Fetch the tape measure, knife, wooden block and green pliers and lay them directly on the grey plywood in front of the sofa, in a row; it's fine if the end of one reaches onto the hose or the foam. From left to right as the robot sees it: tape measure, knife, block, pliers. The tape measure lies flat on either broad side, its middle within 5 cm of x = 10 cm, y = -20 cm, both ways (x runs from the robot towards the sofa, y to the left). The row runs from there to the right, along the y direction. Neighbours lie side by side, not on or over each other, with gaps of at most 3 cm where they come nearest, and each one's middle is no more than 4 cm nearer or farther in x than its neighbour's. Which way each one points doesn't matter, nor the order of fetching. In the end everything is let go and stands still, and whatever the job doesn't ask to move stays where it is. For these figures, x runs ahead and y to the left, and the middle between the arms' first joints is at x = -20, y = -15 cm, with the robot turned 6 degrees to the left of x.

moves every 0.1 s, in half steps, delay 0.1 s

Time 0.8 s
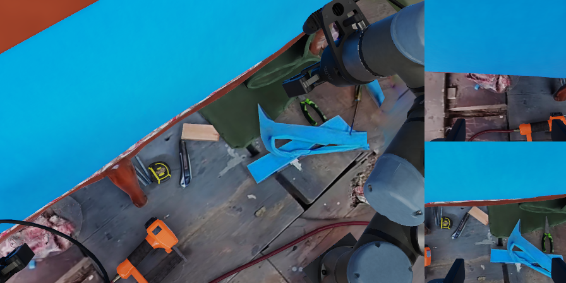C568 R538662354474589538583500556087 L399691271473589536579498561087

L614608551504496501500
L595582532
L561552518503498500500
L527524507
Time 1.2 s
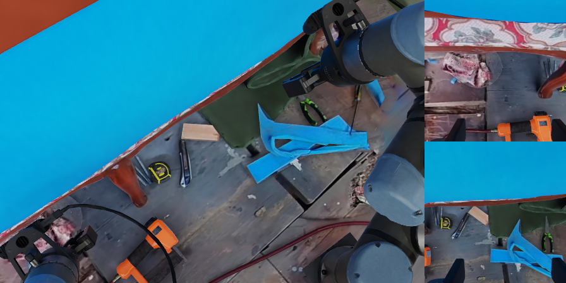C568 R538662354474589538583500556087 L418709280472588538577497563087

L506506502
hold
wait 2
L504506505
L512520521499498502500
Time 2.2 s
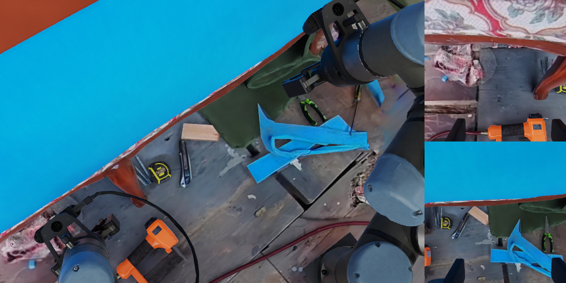C568 R538662354474589538583500556087 L426720289468588536575500566087

L615604574507490515500
L627606560510492517500
L629600544514492515500
L617588526515494513500
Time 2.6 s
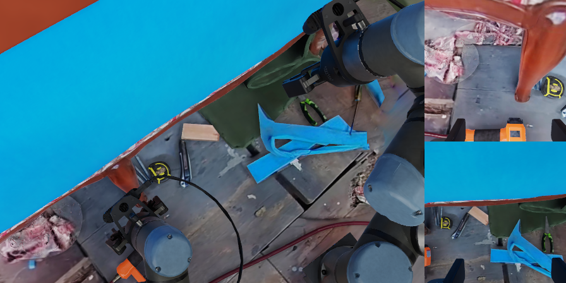C568 R538662354474589538583500556087 L447738301458583537571504571087

L596568511513496509500
L562544503508498506500
L527518500
L506504502
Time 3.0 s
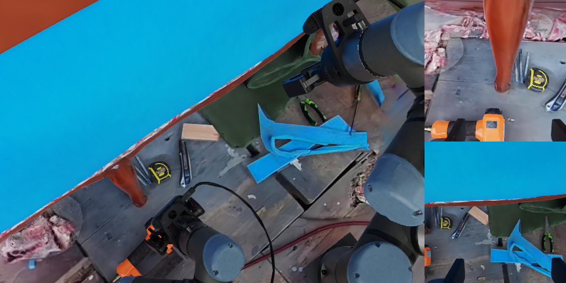C568 R538662354474589538583500556087 L463750303453577542569503573087

hold
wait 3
L499504509
L498518533503500500500
L496538566504498501500
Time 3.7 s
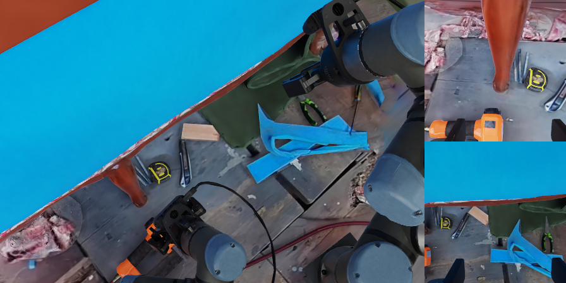C568 R538662354474589538583500556087 L463750305452577542569502573087

L494564597
L491588615504496501500
L488612622506494502500
L485632618506494502500
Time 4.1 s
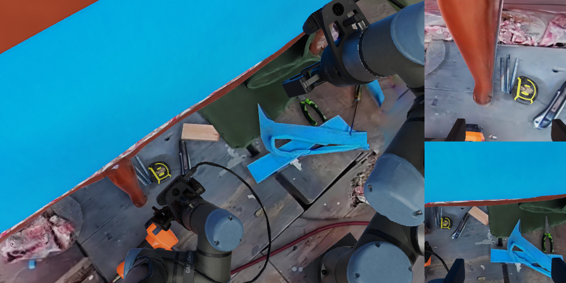C568 R538662354474589538583500556087 L462762322451576544567500574087

L483642604506494502500
L480644585506496502500
L483632564506496502500
L485608544
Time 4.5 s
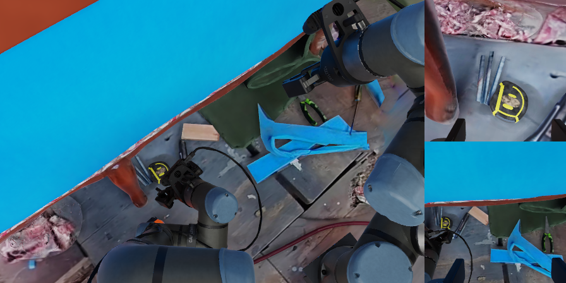C568 R538662354474589538583500556087 L459788341449573545565498576087

L490570525
L493532510
L496508502
hold
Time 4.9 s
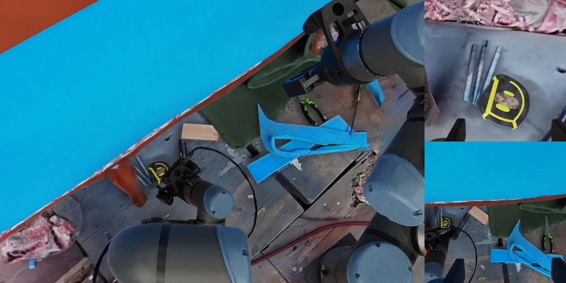C568 R538662354474589538583500556087 L458799345448572546564498577087

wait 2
L494510505
L489518509
L485522514
L486520512
L491512509
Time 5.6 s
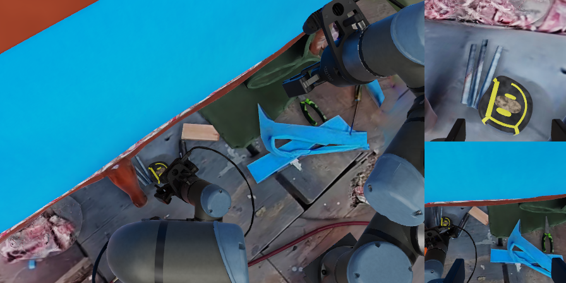C568 R538662354474589538583500556087 L456802347448573546564498577087

L492512507
L492512507
L490516510
L491514509
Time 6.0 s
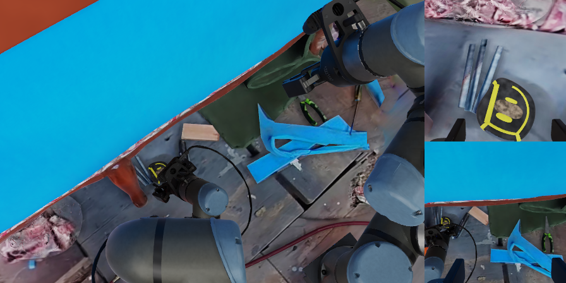C568 R538662354474589538583500556087 L454804348448573546564498577087

L492512507
L494510505
L494510505
L494510505
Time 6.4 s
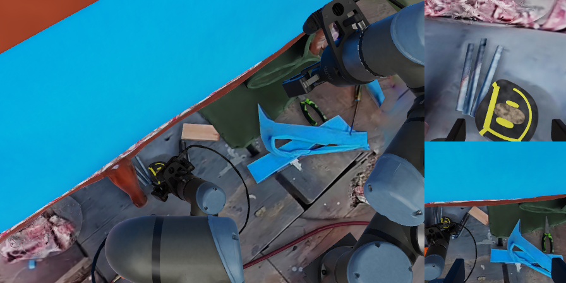C568 R538662354474589538583500556087 L453806349448573546564498577087

L494508505
L494508505
L495506504
L495506504
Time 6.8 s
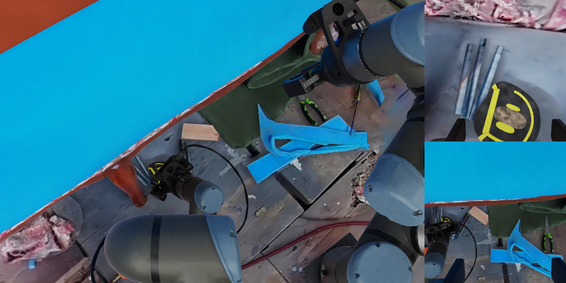C568 R538662354474589538583500556087 L452808350448573546564498577087

L498506503
L498506503
L498506503
L498504503
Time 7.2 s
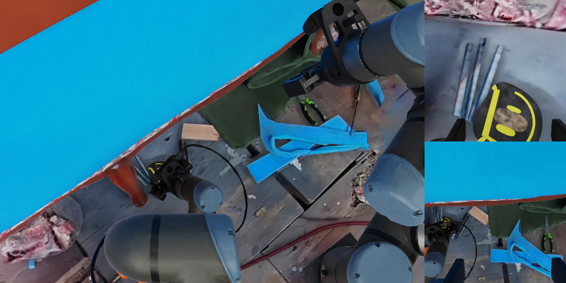C568 R538662354474589538583500556087 L451809351448573546564498577087

L498504503
L496504502
L496506502
L496506502
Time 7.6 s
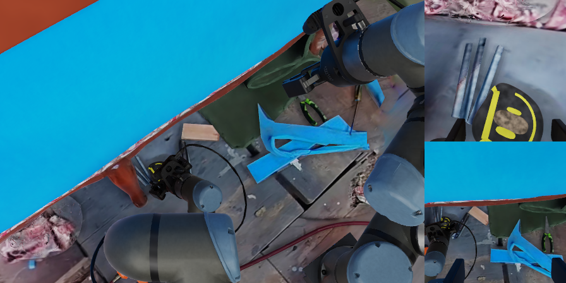C568 R538662354474589538583500556087 L451809351448573546564498577087

L498506503
L498504503
L498504503
L498504503
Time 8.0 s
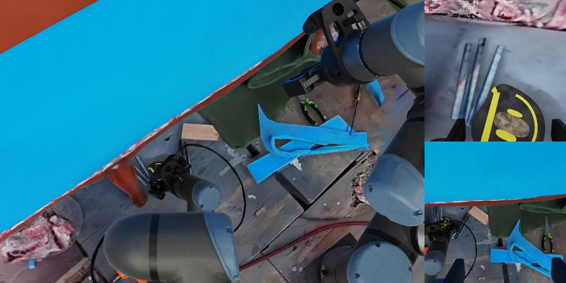C568 R538662354474589538583500556087 L450810352448572546564497577087

L499504502
hold
hold
hold
L500500500500498500460
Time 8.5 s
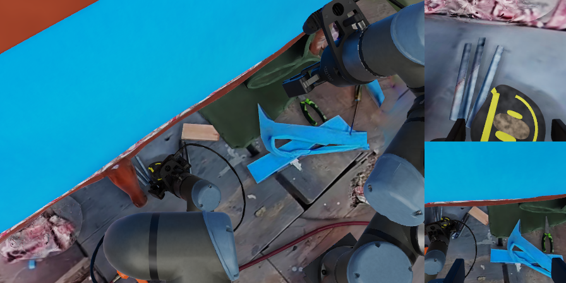C568 R538662354474589538583500556087 L450810352448572546564497577087

L500500500500498500460
L500500500500500500460
L502500501500500500460
L500500500500500500460
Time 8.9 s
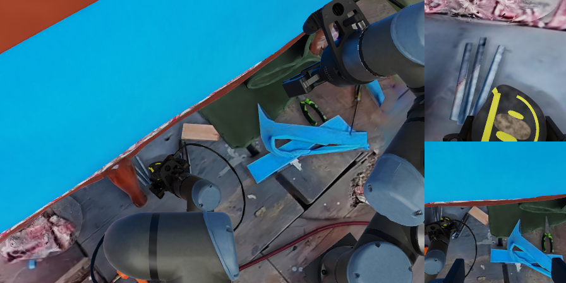C568 R538662354474589538583500556087 L450810352448573545564498577071

L498500499500500500460
hold
hold
hold
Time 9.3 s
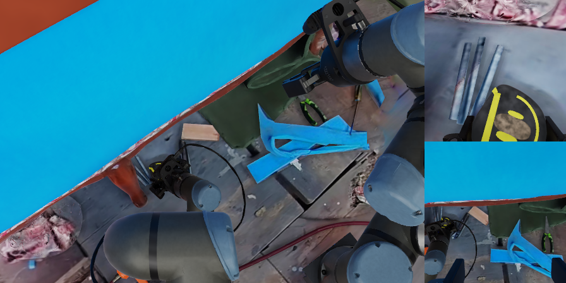C568 R538662354474589538583500556087 L450810352449573546564497576071

hold
L500484500
L500470500
L513448482
L526440464
L537434450
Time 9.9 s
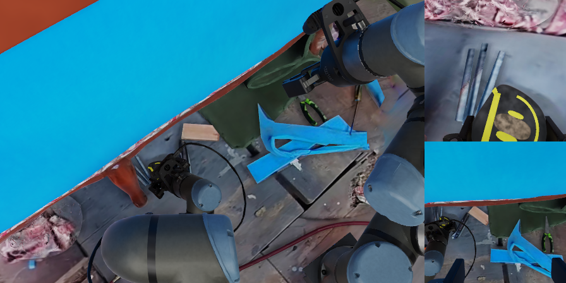C568 R538662354474589538583500556087 L451805350448573545564498577071

L537434450
L522458469
L511480488
hold
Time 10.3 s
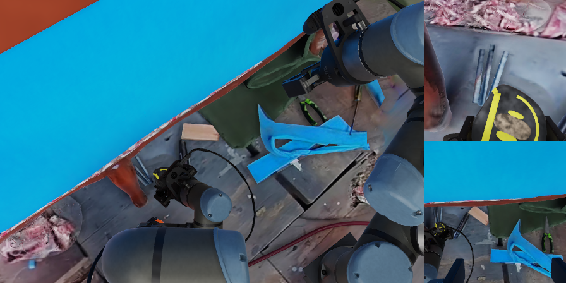C568 R538662354474589538583500556087 L456796342448573545564498577071

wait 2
L525510476498502499490
L583534414495506494490
L641558331488510489490
L662566272483512485490
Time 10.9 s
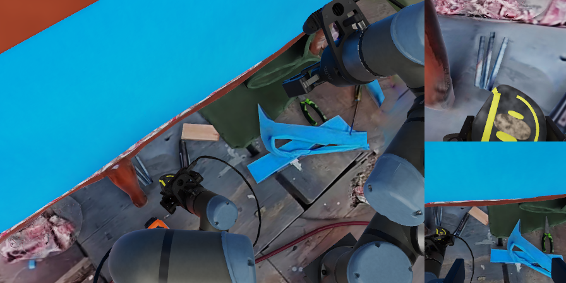C568 R538662354474589538583500556087 L465799333451575545566498575071

L636550270483512490490
L587530330488508493490
L538510421495504496490
L509502481
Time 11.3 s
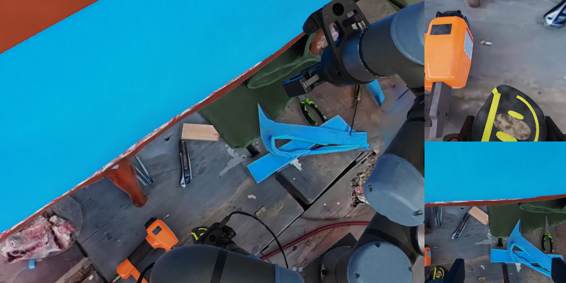C568 R538662354474589538583500556087 L486808297458581540570501571071

hold
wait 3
L500504500
L499508502
L499512502
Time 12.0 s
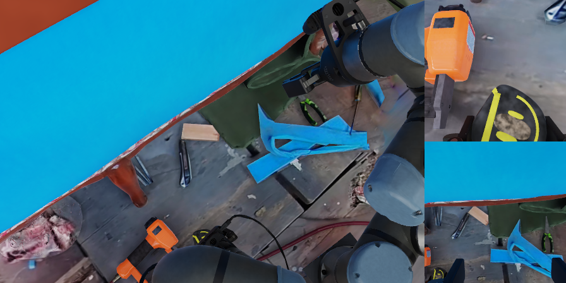C568 R538662354474589538583500556087 L487808296459582541570500571071

L499512502
L500508500
L500506500
L500506500
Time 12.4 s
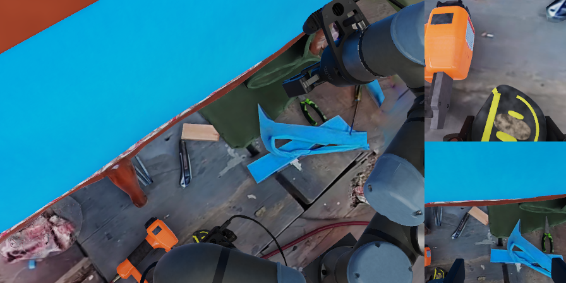C568 R538662354474589538583500556087 L487810296459582541570500571071

L500508500
L499508502
L500506503
L502506501
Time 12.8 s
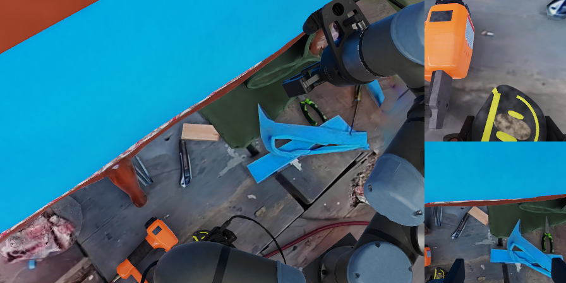C568 R538662354474589538583500556087 L487811296459582541570500571071

L500506500
L501508498
L500506500
L502506501
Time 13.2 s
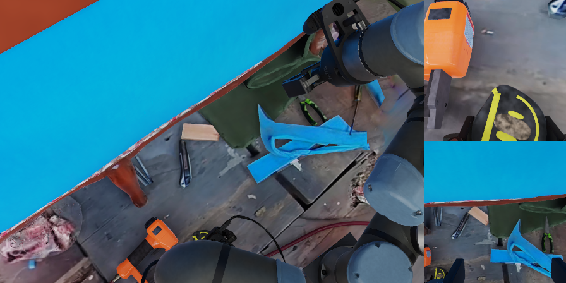C568 R538662354474589538583500556087 L487812296459582541570500571071

L500506500
L502506501
L500506500
L502506501
